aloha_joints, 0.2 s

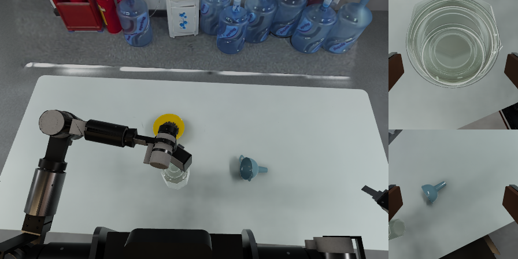R joints 94 22 -13 -116 131 115 96, 173 -531 473, 58 4 -81, -50 -77 -40, 74. L joints -19 100 -2 -90 -109 88 -65, 356 32 187, 0 0 -100, -57 -82 0, 74. Camera 30 -46 1162, 44 0 -90, 2 -100 1
[-0.335, 1.754, -0.027, -1.564, -1.900, 1.533, -1.142, 1.00, 1.636, 0.383, -0.221, -2.022, 2.290, 2.001, 1.674, 1.00]

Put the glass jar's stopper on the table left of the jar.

[-0.308, 1.751, -0.001, -1.587, -1.874, 1.508, -1.156, 1.00, 1.636, 0.383, -0.221, -2.022, 2.290, 2.001, 1.674, 1.00]
